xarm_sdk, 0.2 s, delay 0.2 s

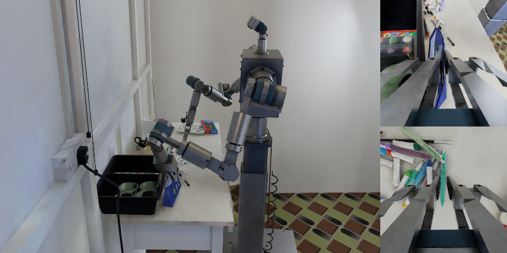R 412 -230 24, 24 3 -97, 11 -99 -1, 15. L 365 354 85, -7 -66 -75, -100 3 7, 3. Camera 83 1828 880, 13 -93 -34, -99 -14 0
right.set_servo_cartesian([411.6, -229.7, 23.6, -179.7, -14.0, 6.3])
right.set_gripper_position(135)
left.set_servo_cartesian([364.8, 354.2, 85.2, 174.5, -41.5, -88.1])
left.set_gripper_position(31)

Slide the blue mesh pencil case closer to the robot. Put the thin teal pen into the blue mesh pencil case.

right.set_servo_cartesian([410.9, -232.1, 24.6, -180.1, -13.9, 5.9])
right.set_gripper_position(0)
left.set_servo_cartesian([349.3, 354.6, 84.4, 173.4, -41.3, -87.5])
left.set_gripper_position(0)
